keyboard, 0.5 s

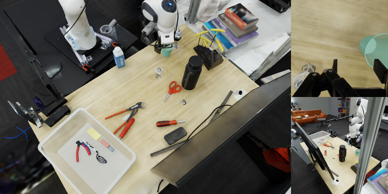R 97 905 796, -1 99 16, 64 -12 76, 65. Camera 1029, 0 89 46, 100 0 0

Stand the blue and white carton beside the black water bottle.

> a64 r31 s27 i1 e5 j5 z20
